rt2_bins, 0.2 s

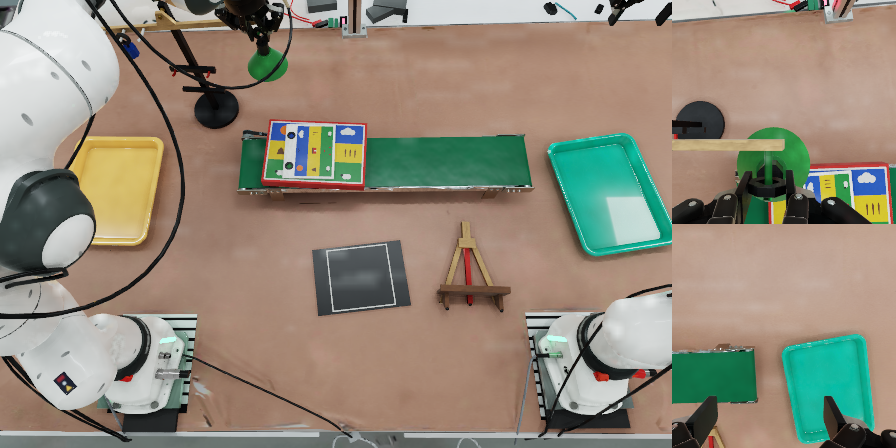R 587 -542 409, -4 0 -100, -4 -100 0, 88. L 619 209 375, 21 -2 -98, -10 -100 0, 31. Camera -39 29 1042, 32 3 -95, -1 -100 -3

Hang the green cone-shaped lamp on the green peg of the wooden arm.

0 128 128 128 128 128 128 1 128 129 123 128 128 128 255
